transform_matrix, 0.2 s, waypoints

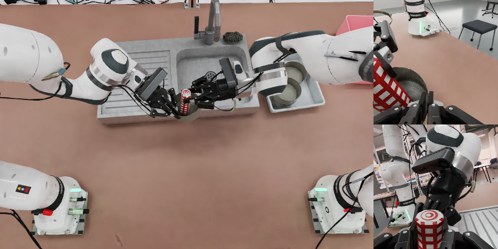R 316 43 243, -18 98 -4, 96 17 -20, 38. L 266 72 191, -48 -71 -52, -83 56 0, 8. Camera -99 33 1037, 36 1 -93, 0 -100 -1
right matrix: 0.193 0.964 -0.183 0.316 0.076 0.171 0.982 0.043 0.978 -0.203 -0.041 0.243; gripper: 0.038
left matrix: -0.293 -0.827 -0.480 0.266 -0.428 0.562 -0.707 0.072 0.855 -0.002 -0.519 0.191; gripper: 0.008

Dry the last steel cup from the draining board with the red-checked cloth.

right matrix: 0.192 0.966 -0.172 0.341 0.079 0.160 0.984 0.038 0.978 -0.202 -0.045 0.232; gripper: 0.000
left matrix: -0.292 -0.828 -0.480 0.266 -0.429 0.561 -0.708 0.072 0.855 -0.001 -0.519 0.191; gripper: 0.000
